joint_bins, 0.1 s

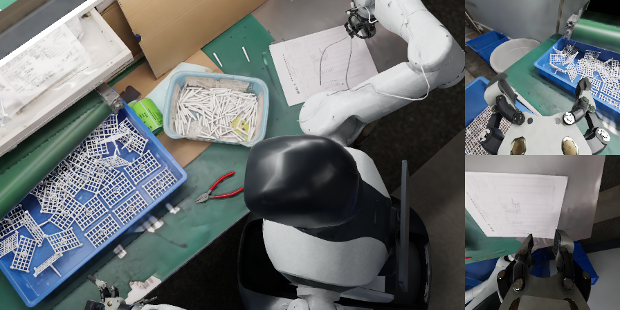R joints -31 72 -6 -109 34 2 62, -94 -606 119, 0 0 -100, -90 -44 0, 41. L joints 70 -84 -94 -118 76 -5 -53, 562 250 203, 96 -13 -24, -13 -99 3, 120. Camera 183 245 1694, 3 -27 -96, -99 -11 0

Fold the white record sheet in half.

128 128 126 131 129 127 128 84 128 128 128 128 128 128 128 255
